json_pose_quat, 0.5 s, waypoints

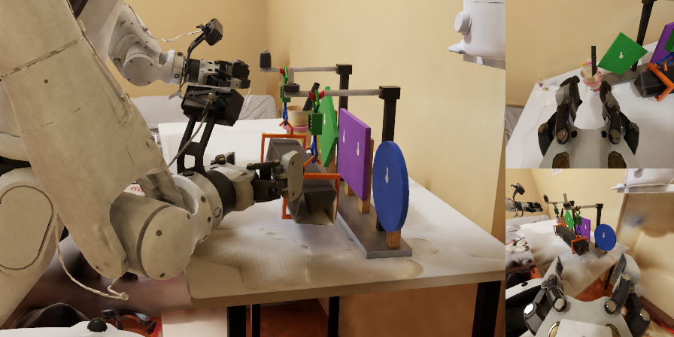R 313 -346 215, 63 77 7, 77 -63 2, 100. L 345 350 219, 99 2 -17, -3 -96 -29, 35. Camera 215 -1115 445, 10 95 -29, 99 -10 0
{"right": {"position": [0.313, -0.346, 0.215], "rotation": [0.309, -0.612, -0.297, -0.665], "gripper": 0.100}, "left": {"position": [0.345, 0.350, 0.219], "rotation": [0.105, -0.756, 0.106, -0.637], "gripper": 0.035}}

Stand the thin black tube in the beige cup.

{"right": {"position": [0.313, -0.345, 0.215], "rotation": [0.308, -0.612, -0.297, -0.665]}, "left": {"position": [0.343, 0.351, 0.219], "rotation": [0.104, -0.756, 0.105, -0.638], "gripper": 0.036}}
